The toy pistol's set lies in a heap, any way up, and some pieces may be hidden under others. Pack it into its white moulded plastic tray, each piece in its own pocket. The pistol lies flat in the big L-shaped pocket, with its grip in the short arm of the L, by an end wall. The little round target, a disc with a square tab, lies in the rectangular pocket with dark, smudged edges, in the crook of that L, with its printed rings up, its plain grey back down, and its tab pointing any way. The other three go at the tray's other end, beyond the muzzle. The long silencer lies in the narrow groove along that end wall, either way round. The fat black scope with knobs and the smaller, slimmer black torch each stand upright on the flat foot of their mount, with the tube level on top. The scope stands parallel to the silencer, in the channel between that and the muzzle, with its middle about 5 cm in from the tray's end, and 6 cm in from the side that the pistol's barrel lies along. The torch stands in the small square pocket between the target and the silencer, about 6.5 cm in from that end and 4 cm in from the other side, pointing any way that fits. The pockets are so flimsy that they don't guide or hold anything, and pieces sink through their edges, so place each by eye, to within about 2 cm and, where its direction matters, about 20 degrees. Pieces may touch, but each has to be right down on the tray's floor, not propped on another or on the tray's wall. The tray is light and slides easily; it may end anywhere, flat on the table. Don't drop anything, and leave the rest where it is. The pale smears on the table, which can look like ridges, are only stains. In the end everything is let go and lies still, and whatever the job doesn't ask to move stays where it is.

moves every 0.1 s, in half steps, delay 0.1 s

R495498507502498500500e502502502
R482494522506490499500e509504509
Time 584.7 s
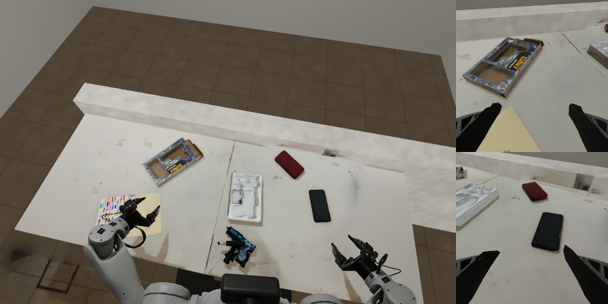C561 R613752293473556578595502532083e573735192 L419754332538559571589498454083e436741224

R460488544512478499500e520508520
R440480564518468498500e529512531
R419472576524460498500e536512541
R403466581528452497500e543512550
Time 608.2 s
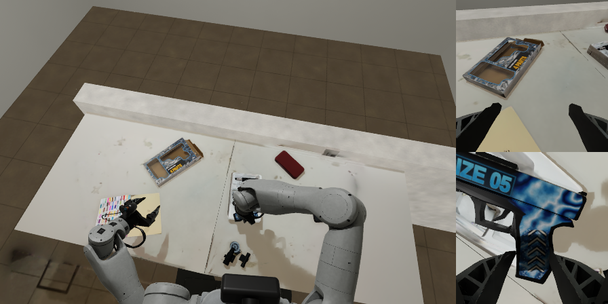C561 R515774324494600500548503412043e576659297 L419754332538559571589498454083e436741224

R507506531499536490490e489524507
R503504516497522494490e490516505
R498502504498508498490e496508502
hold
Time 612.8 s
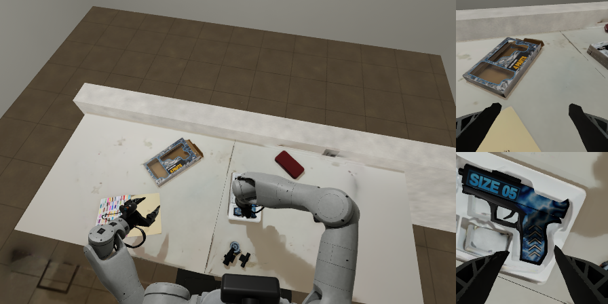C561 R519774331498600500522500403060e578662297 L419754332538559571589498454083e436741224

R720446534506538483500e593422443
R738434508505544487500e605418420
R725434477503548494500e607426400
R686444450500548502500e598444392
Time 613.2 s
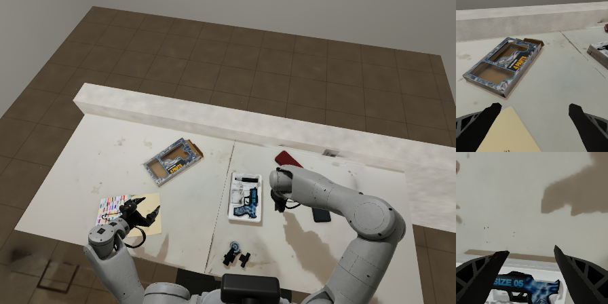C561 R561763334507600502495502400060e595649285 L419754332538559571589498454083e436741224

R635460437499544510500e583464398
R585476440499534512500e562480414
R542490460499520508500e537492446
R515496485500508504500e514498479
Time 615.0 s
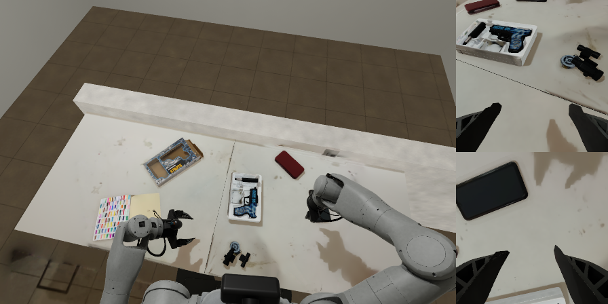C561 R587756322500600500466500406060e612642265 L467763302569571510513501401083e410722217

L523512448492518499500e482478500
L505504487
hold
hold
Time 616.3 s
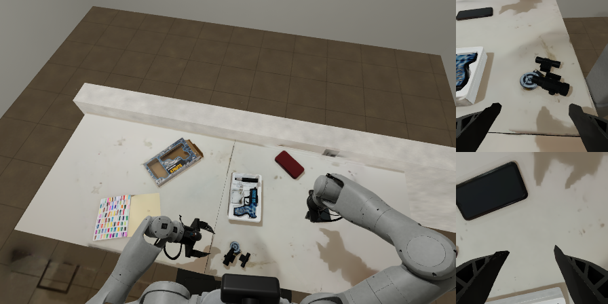C561 R587756322500600500466500406060e612642265 L487768291573567488479505402083e403717229

L545518486510528495500e486482562
L534522481508526497500e485478560
L520524482506522499500e487476553
L510522481506518501500e488474545
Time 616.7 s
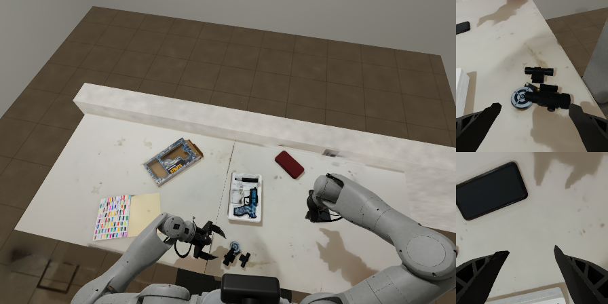C561 R587756322500600500466500406060e612642265 L496772287572566478462512408083e400714240

L502522484504514502500e489474537
L497520486502512502500e491476531
L493516491502508502500e494482523
L496508496e495488513
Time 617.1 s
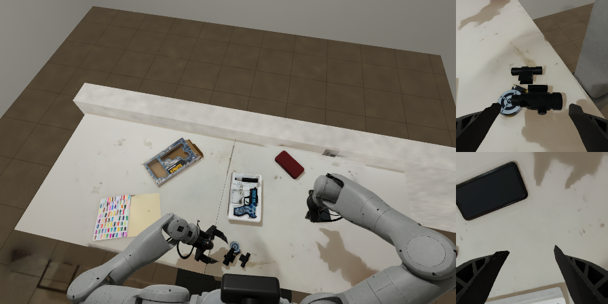C561 R587756322500600500466500406060e612642265 L497776283570566473453513413083e398709247

Le499496506
hold
hold
hold
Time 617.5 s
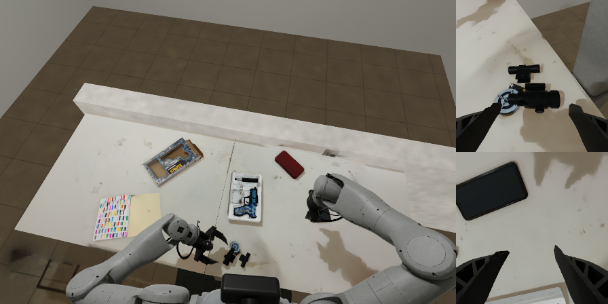C561 R587756322500600500466500406060e612642265 L497777282569567472452514413083e398708248

hold
L500510502493502493500
L500522502487502487500
L500528504485500487500
L512522497491500491500
L520520494495500494500
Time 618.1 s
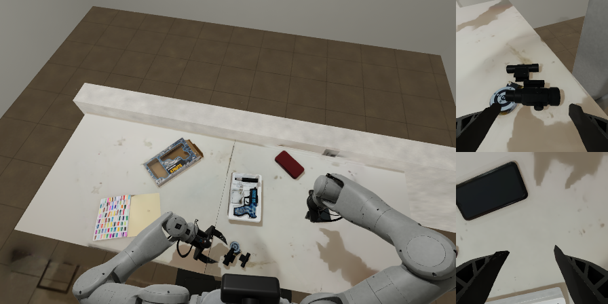C561 R587756322500600500466500406060e612642265 L496781283573559467452511413083e400712249

L523518490495502494500
L521516490495502494500
L519514492
L513510493
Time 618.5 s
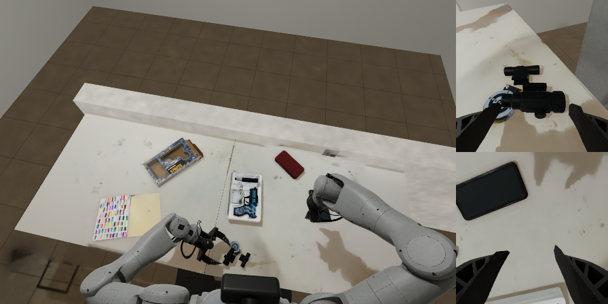C561 R587756322500600500466500406060e612642265 L500784281575556465452510413083e403717249

L512508495
L512508495
L512508495
L510506495
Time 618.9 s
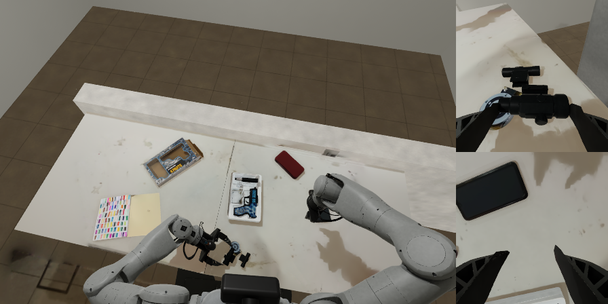C561 R587756322500600500466500406060e612642265 L502786280575555464452510413083e405718249

L506504495498500500460
L502502498498500500460
L500502498498500500460
L500502498498500500460
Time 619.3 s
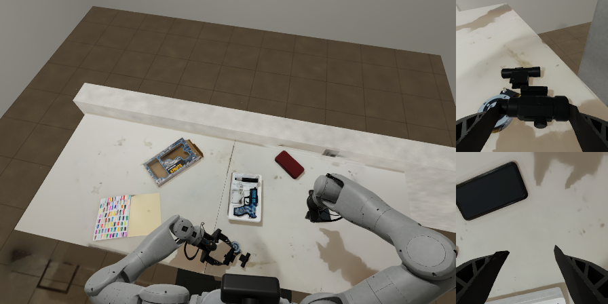C561 R587756322500600500466500406060e612642265 L503786280576555464452510413076e405719249

L500502498500500500460
L500496498
L500492498
L500480500
L500470502
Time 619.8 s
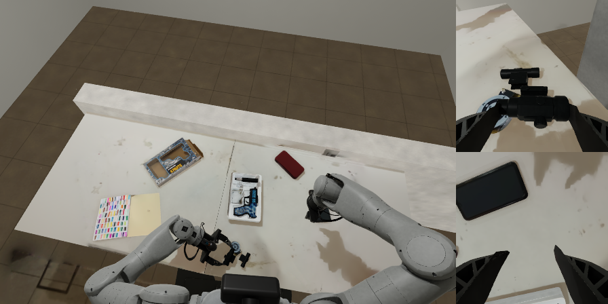C561 R587756322500600500466500406060e612642265 L503785280575555464452509413076e405719249

L500466502
L500470500
L500480500
L500492500
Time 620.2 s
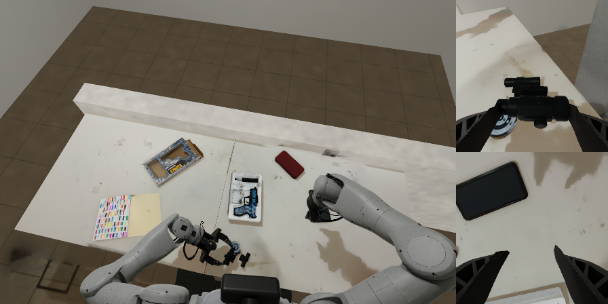C561 R587756322500600500466500406060e612642265 L503780280575555464452509413076e403716249

hold
hold
L500496502
L500496502
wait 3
L504496504504504500490e503502506
L515488513518518502490e510506523
L528478525537534507490e520512546
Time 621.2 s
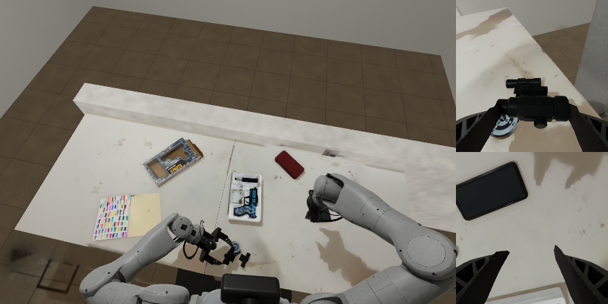C561 R587756322500600500466500406060e612642265 L503779280574557463449511415076e404716251

L538464547551544511490e530512567
L541454569564548516490e538504585
L538442589574548519490e541494595
L535432597574544521490e543482594
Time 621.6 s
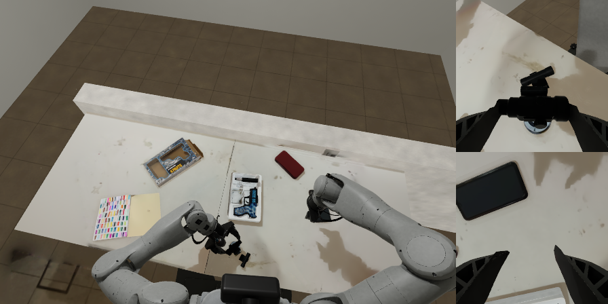C561 R587756322500600500466500406060e612642265 L509774290555577469424531443076e409717263

L531428594568536520490e540476587
L526436580558528515490e532474567
L517454551537516509490e520480542
L508480519514506503490e510490519
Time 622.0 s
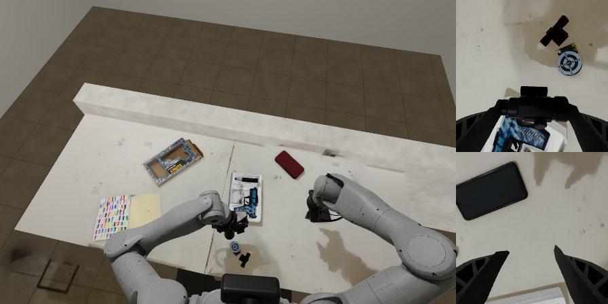C561 R587756322500600500466500406060e612642265 L513762307539592495410537477076e416714278

L502496504
hold
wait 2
L507506511502500502490e509500509
L520520540511502507490e527498528
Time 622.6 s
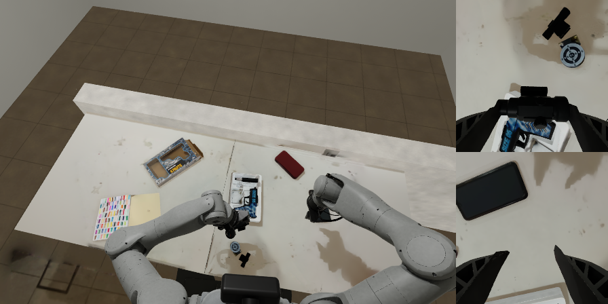C561 R587756322500600500466500406060e612642265 L514760308539592498409537480076e418712281

L535538577521502512490e551492551
L548548608532504519490e573482570
L549546634543508528490e590468578
L546532650553514533490e600454579
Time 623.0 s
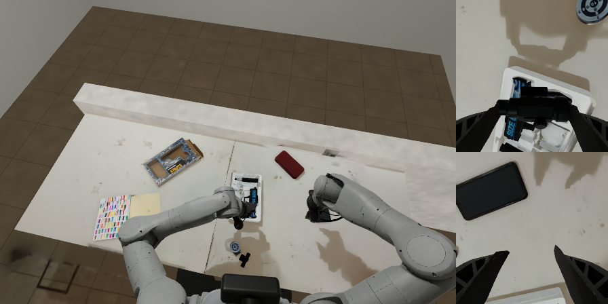C561 R587756322500600500466500406060e612642265 L520769326528595514405530488076e427710290

L537510659560516537490e599442571
L526488652558516537490e590440556
L518472627549514530490e572446539
L512472581532510519490e544462522
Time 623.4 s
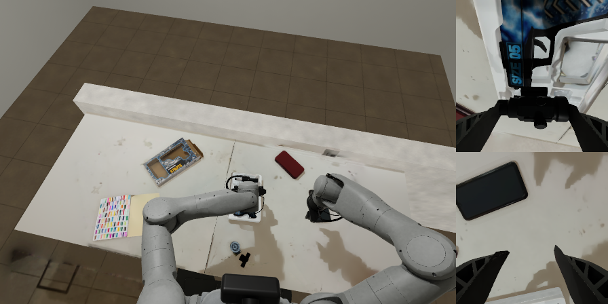C561 R587756322500600500466500406060e612642265 L526771356509587549400507506076e445701302

L505484534513504509490e519482508
L503494508
hold
hold
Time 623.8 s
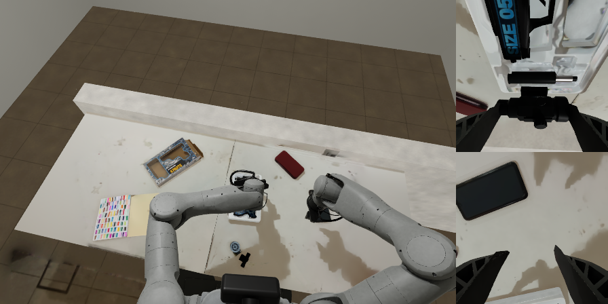C561 R587756322500600500466500406060e612642265 L527768363505582557400500509076e450697305

hold
L496514500490498501490
L494526501480496502490
L496526502486496501490
L502528500
L504532498
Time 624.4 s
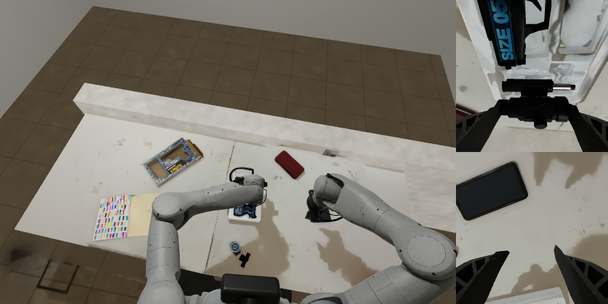C561 R587756322500600500466500406060e612642265 L526772364503587550400499508076e452697305

L500534498
L500532498
L500532498
L500524498
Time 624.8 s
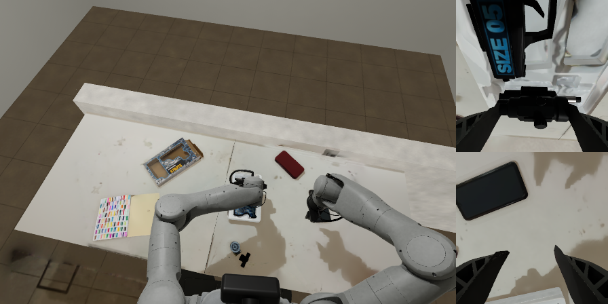C561 R587756322500600500466500406060e612642265 L526778364503587550400499508076e453699304

L500518498
L502512498
L502510498
L502506498500500498514
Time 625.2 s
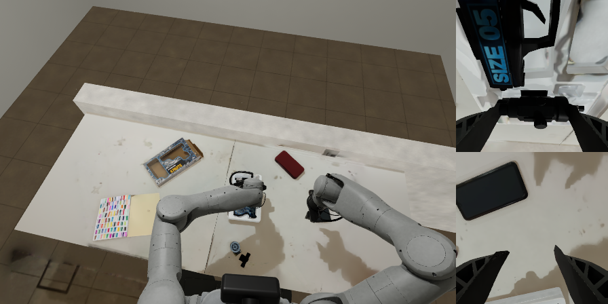C561 R587756322500600500466500406060e612642265 L526781364503587549400499508076e454701304

L500504500500500498507
L500502500500498500506
hold
hold
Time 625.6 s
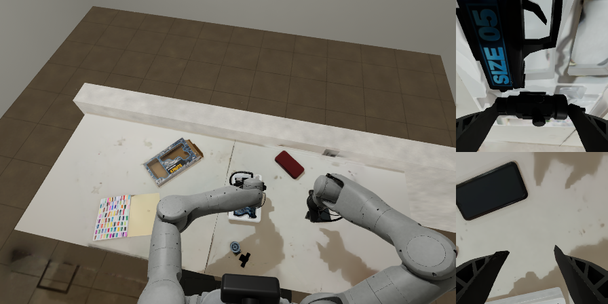C561 R587756322500600500466500406060e612642265 L526782364503587549400500507081e454701304

hold
L500496500
L500490500
L500480500
L500470500
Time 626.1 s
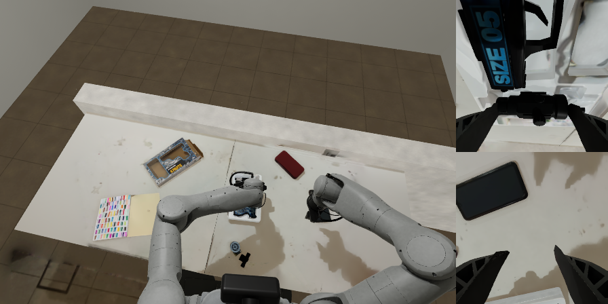C561 R587756322500600500466500406060e612642265 L526781363503587549400500507081e454701304

L500466502
L500466502
L500466502
L500474502
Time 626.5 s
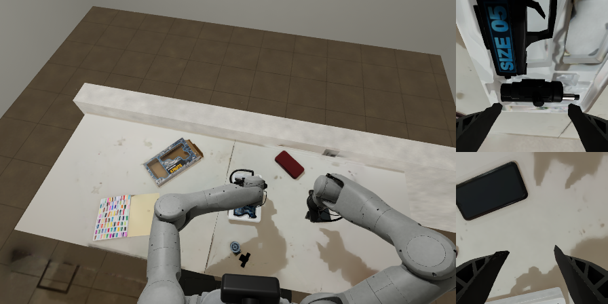C561 R587756322500600500466500406060e612642265 L526775363503587549400500507081e453699304

L500476502
L500474500
L500480500e497478506
L500490500e498484504
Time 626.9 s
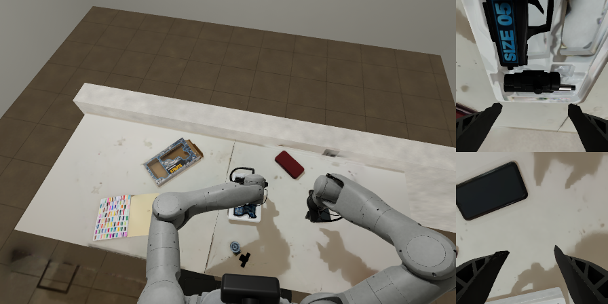C561 R587756322500600500466500406060e612642265 L527771363503587549400500507081e452697305

L498496502
hold
hold
L500494502504506500500e494494501
L504486504510520501500e480482502
